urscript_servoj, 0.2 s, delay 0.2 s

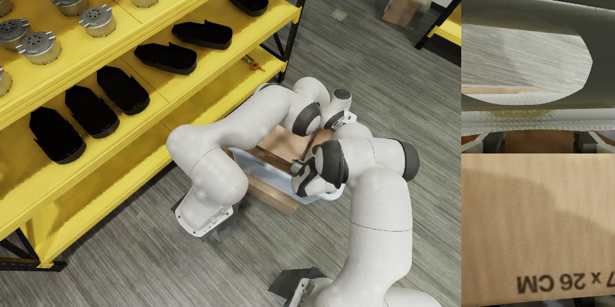R joints 43 64 -7 -115 -13 175 86, 401 23 228, 4 -14 -99, 19 -97 14, 56. L joints -3 86 -11 -62 4 153 26, 697 102 231, 9 -17 -98, 22 -96 19, 54. Camera -146 26 1377, 31 29 -91, 68 -73 0
servoj([0.7454, 1.1174, -0.1218, -2.0071, -0.2228, 3.0605, 1.5035]) # right
rq_move(71) # right
servoj([-0.0506, 1.4987, -0.1964, -1.0826, 0.0613, 2.6789, 0.4513]) # left
rq_move(78) # left

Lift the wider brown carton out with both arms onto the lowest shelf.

servoj([0.7258, 1.1276, -0.1106, -1.9777, -0.2281, 3.0400, 1.4849]) # right
servoj([-0.0368, 1.5016, -0.2298, -1.0860, 0.0555, 2.6332, 0.4839]) # left
rq_move(71) # left
